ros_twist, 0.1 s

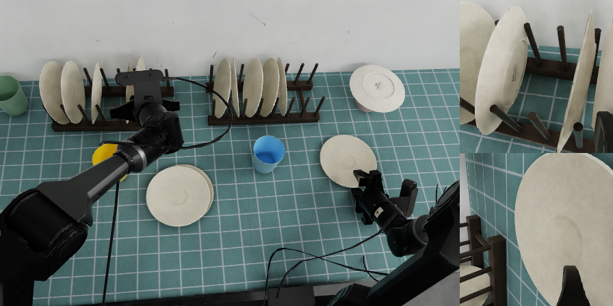R 311 -432 30, 79 5 -61, -60 -5 -80, 47. L 487 100 159, 73 28 -62, 22 -96 -17, 4. Camera -1 -6 910, 42 -11 -90, -7 -99 9

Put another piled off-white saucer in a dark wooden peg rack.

right_twist: {linear: {x: 0.011, y: -0.002, z: 0.000}, angular: {x: 0.00, y: 0.00, z: 0.00}}
right_gripper: {position: 0.047}
left_twist: {linear: {x: 0.004, y: 0.002, z: -0.027}, angular: {x: 0.01, y: 0.06, z: 0.01}}
left_gripper: {position: 0.000}
